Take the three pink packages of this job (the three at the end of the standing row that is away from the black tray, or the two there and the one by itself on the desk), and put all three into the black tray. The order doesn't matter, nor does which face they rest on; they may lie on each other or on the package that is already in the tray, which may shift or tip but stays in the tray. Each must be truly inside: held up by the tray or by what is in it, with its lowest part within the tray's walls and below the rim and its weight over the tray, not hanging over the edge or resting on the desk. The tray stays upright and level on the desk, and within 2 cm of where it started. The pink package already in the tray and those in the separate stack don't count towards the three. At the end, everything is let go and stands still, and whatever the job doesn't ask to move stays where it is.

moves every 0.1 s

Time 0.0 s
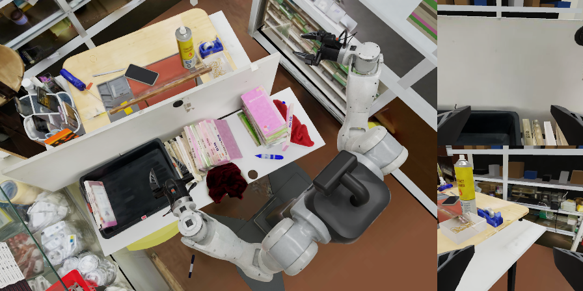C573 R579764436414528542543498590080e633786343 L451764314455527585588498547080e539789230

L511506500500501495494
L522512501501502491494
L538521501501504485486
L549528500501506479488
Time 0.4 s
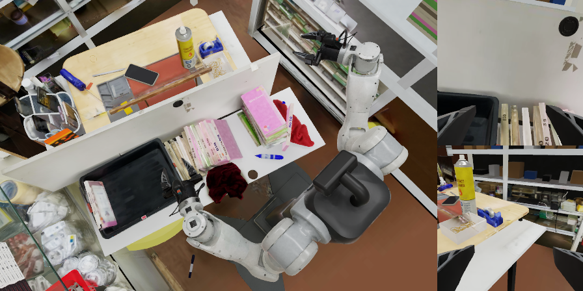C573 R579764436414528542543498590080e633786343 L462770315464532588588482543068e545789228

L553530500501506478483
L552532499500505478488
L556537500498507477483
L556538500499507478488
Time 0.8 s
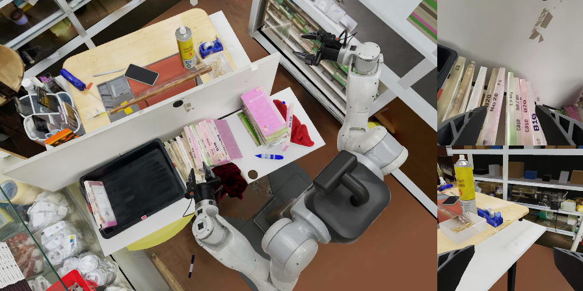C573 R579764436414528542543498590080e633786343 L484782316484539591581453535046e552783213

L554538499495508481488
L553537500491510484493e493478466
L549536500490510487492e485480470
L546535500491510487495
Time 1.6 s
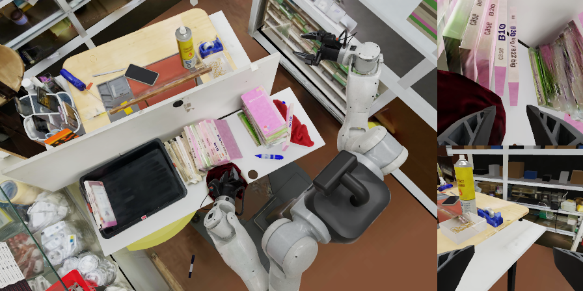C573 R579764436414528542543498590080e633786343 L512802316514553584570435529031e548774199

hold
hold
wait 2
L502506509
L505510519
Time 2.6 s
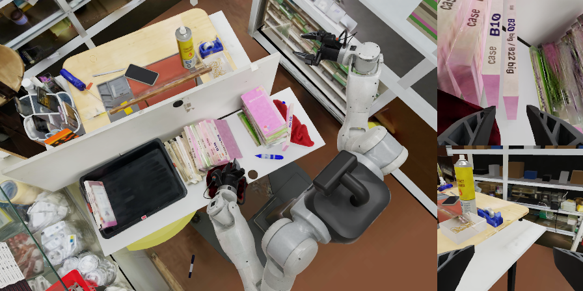C573 R579764436414528542543498590080e633786343 L515808326515553583569434529031e541777204

L499503513
L497501512e481498504
L498500507501500500469e482495499
L499501501500501501469
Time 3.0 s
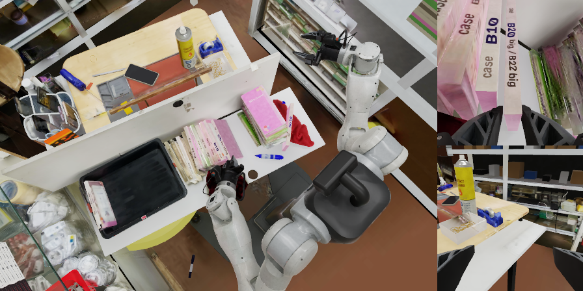C573 R579764436414528542543498590080e633786343 L514808331515553583569434529017e535777205

L500500500500500500484
L500500501500500500486
L500500501500500500486
L500500500500500500486
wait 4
L497488498
L493476497
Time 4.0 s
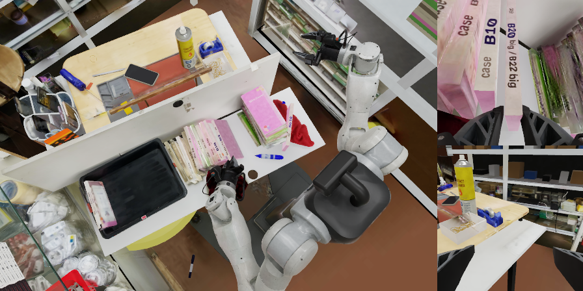C573 R579764436414528542543498590080e633786343 L514806330516554583569434529015e534776205

L487456495500500502490e483492497
L484443494e474489497
L479442491501500504490
L474447489501500503490
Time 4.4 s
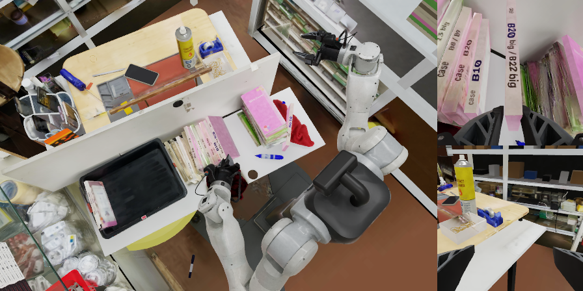C573 R579764436414528542543498590080e633786343 L508786326516554582569434530015e525772204

L465459485497499510490e460464486
L458468482494498518490e458452480
L453480477490497522490
L448488474489497523490
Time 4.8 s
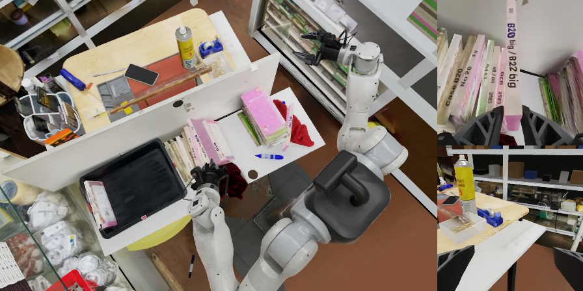C573 R579764436414528542543498590080e633786343 L490775318499565576582457538015e513758198

L445492473490497523490
L443493472490496523490e492469486
L445496472489496523490e493465485
L446498472489497523490
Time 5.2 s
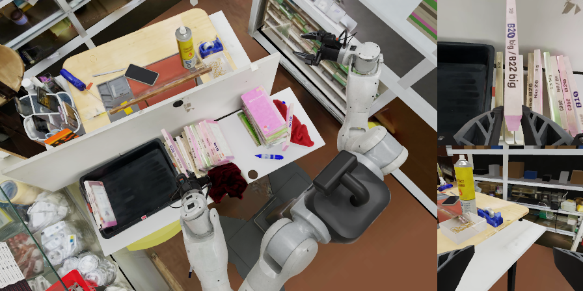C573 R579764436414528542543498590080e633786343 L467773306471571565589494546015e510747194

L458510478490497520490
L469521483491497517490e501482491
L488540493493500511490e498478492
L500554498494501508490
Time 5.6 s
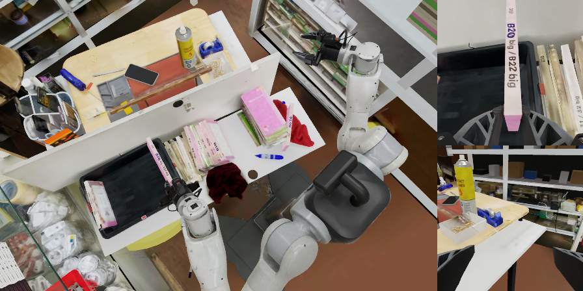C573 R579764436414528542543498590080e633786343 L455782301452568556585520548015e509741191

L507555499495500504490
L509547500496500503490
L505533500497501502490
L504525500
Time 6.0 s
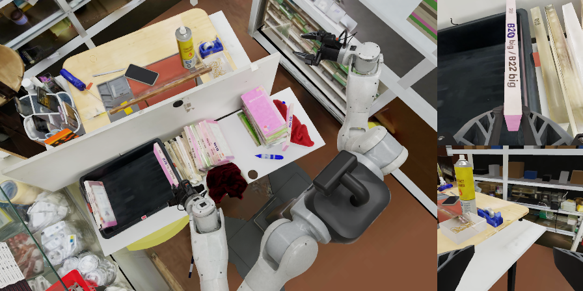C573 R579764436414528542543498590080e633786343 L457799301450568553585526547015e505736193

L500511501
L500504500
hold
hold
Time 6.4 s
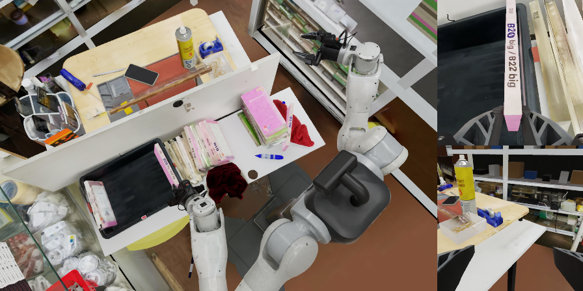C573 R579764436414528542543498590080e633786343 L457801301450568553585526547015e504735194

L500500500500500500514
L500500500500500500507
hold
hold
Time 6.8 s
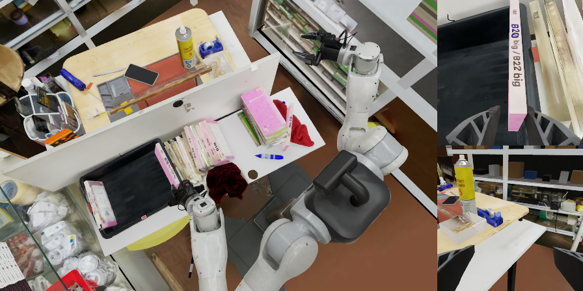C573 R579764436414528542543498590080e633786343 L457801301450568553585526547022e505735193

hold
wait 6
L506492494
L512484488
L521478490503501495500
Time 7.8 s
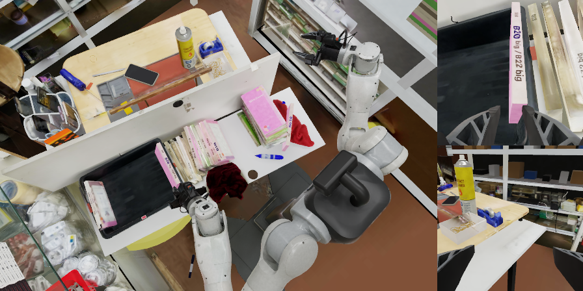C573 R579764436414528542543498590080e633786343 L461797298451569553585525546022e510739190

L528476494505503490500
L530480505508505486508
L531486515510506482508
L533492519510503480506
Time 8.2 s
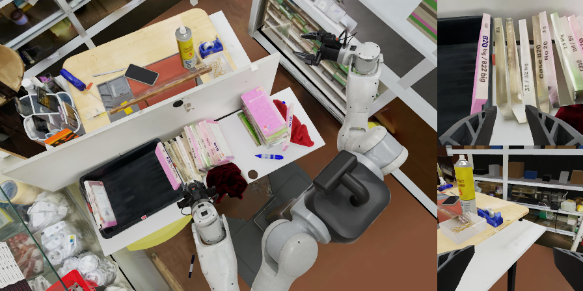C573 R579764436414528542543498590080e633786343 L473792301470571563591503541029e518743187

L533495520510500480500e494497502
L537500522510500479500e492495503
L539504521509501479500
L539509521508501480500
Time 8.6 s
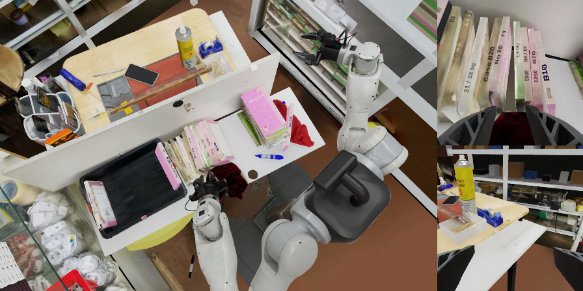C573 R579764436414528542543498590080e633786343 L490791311494566575585465538030e515742188

L539513522508500481500
L536521520506500486500
L534528518503501490500
L526524512502501493500
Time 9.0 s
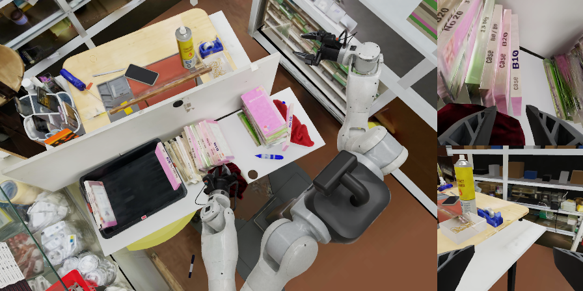C573 R579764436414528542543498590080e633786343 L504800319505560580577446535030e509742192

L518517508501501496500e501517507
L508507505e504515503
L502501503
hold
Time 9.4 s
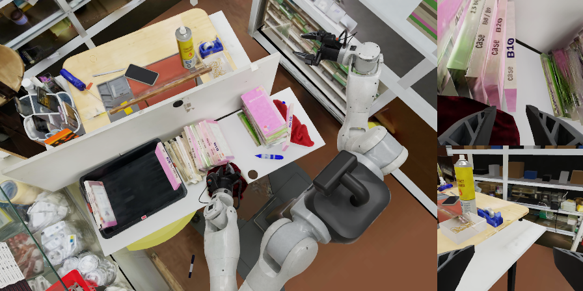C573 R579764436414528542543498590080e633786343 L507803321507559581576444534030e509746194

hold
hold
L502506508
L503511515501500499500
L502509517
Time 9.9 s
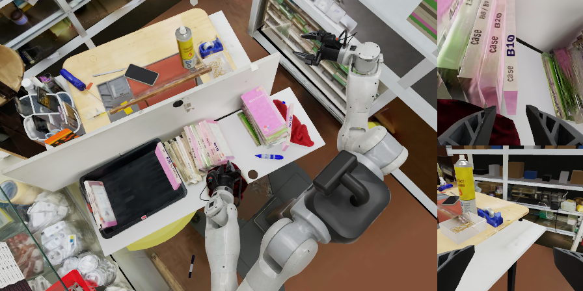C573 R579764436414528542543498590080e633786343 L508806324508558581575444534030e510751196

L500506515
L498503513
L497501511
L498500506500500500470
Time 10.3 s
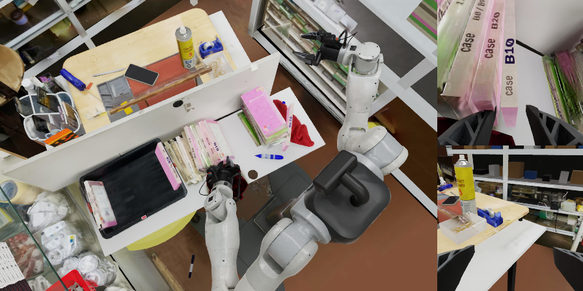C573 R579764436414528542543498590080e633786343 L507807329508558581575443534024e510757200

L499499502500500500470
L500500500500500500483
L500500500500500500483
L500500500500500500483
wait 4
L497488498
L493475497
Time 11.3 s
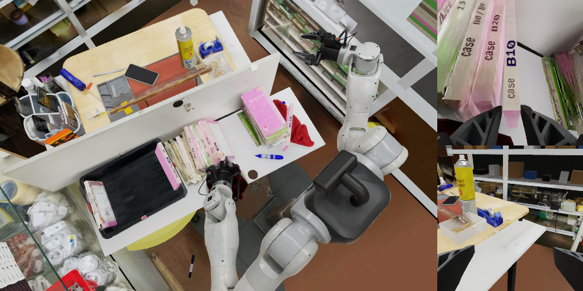C573 R579764436414528542543498590080e633786343 L506804329508559581575443534019e509755199

L487456495500500502490
L485444492
L479444489500501503490
L474451485500501504490e502481489
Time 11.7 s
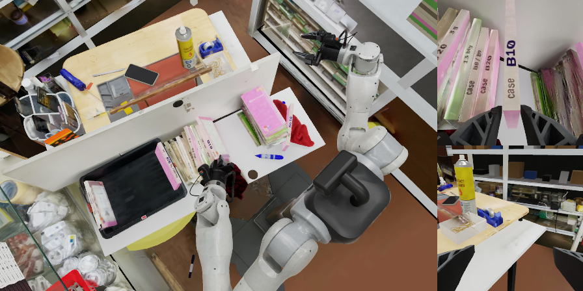C573 R579764436414528542543498590080e633786343 L499784324508559580576444534019e505744196

L466462480496499511490e507493491
L459470476492497518490
L454478473491497521490
L450485470491498522490
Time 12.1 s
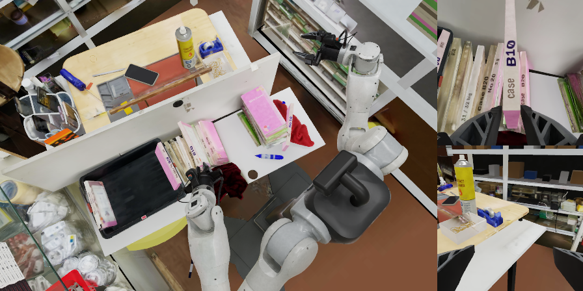C573 R579764436414528542543498590080e633786343 L485774315492568573585466540019e508743193

L447489468491497522490e507495492
L446490467491497522490e506491492
L448495467489497521490
L451497468489496520490
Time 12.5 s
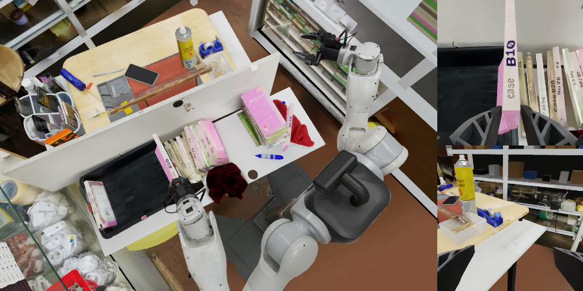C573 R579764436414528542543498590080e633786343 L460771300463571560588506547019e511741190

L464510477491498519490
L477524484492499517490e506486492
L496545494492500512490e499482495
L508557500492500511490
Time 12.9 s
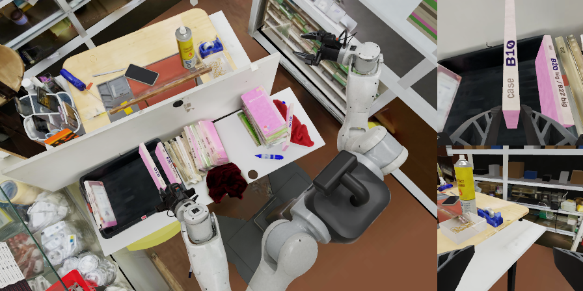C573 R579764436414528542543498590080e633786343 L450781295444565551582533547019e511736189

L514557503493501507490
L514549503494501504490
L508535502497501502490
L507526501
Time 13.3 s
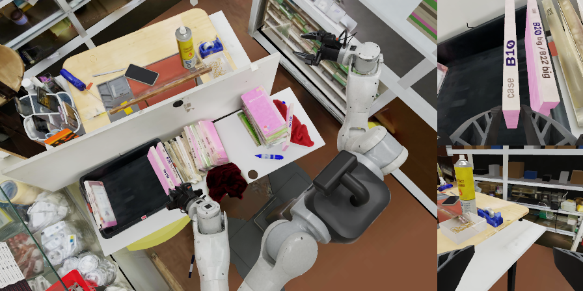C573 R579764436414528542543498590080e633786343 L454797296441564549580540545019e505731192

L502513499
L501505499
hold
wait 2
L500500500500500500514
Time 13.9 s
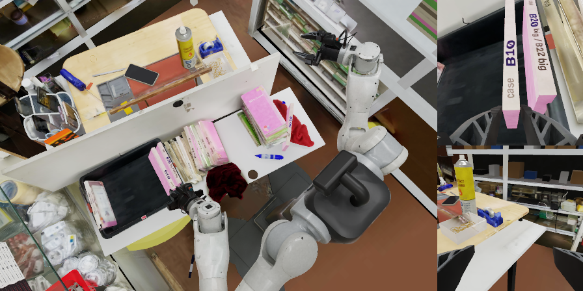C573 R579764436414528542543498590080e633786343 L454800296441565548580540544019e503730193

L500500500500500500508
L500500500500500500505
hold
hold
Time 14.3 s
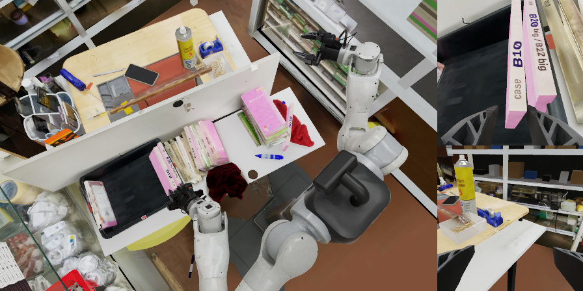C573 R579764436414528542543498590080e633786343 L454800296441565548580540544027e504730193

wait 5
L507492494
L514484488
L521478493503499494500
L524476500505498488500
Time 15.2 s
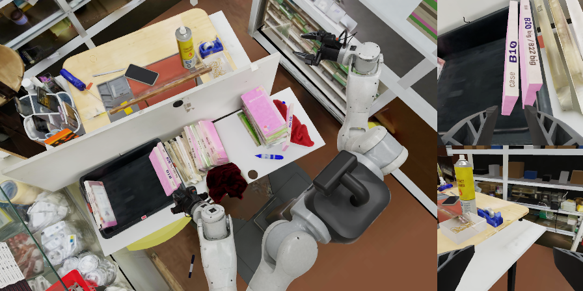C573 R579764436414528542543498590080e633786343 L461795292445568548582535545027e512736188

L522476511507497483500
L520479520509497479500
L523482526506500482500
L528486527503503485500e472482515
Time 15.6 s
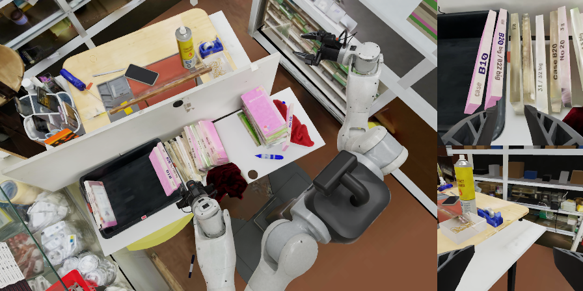C573 R579764436414528542543498590080e633786343 L472789300465577554587505549027e509736190

L541492530500507487500e464468520
L547496532498508489500
L552498533497510489500
L553499531496510489500
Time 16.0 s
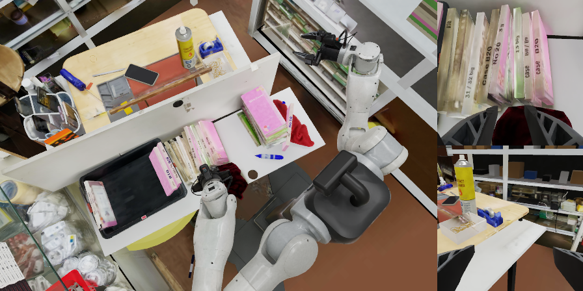C573 R579764436414528542543498590080e633786343 L492787314487582555591488539027e494719203

L553500530496510489500
L553500529496510489500
L554501527497510491500
L555503524497510492500
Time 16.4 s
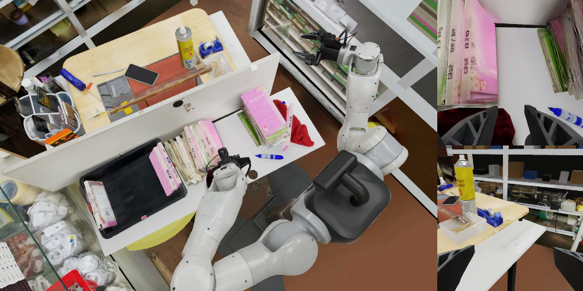C573 R579764436414528542543498590080e633786343 L515787326507586551593476528027e485701227

L557505520497512499500
L557505518499514507500
L563506513499516508500
L564507510499516508500
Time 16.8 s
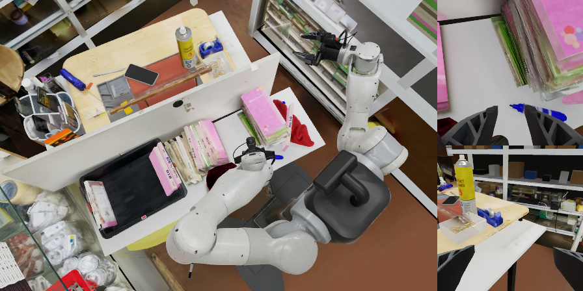C573 R579764436414528542543498590080e633786343 L537790333509587548598484511027e485694255

L564508509500515508500
L565508508499515508500
L560507507499514507500
L555506509500513507500
